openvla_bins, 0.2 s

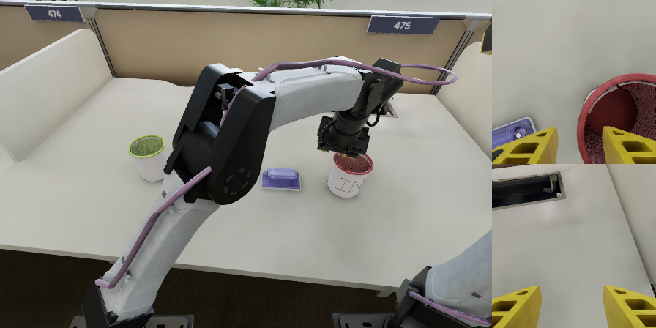R 452 -197 421, 27 8 96, 95 17 -28, 43. L 218 -33 593, 18 34 92, 92 27 -28, 31. Camera 505, 0 -72 -70

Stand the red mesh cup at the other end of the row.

128 128 128 128 128 128 117 105 116 108 132 129 122 198
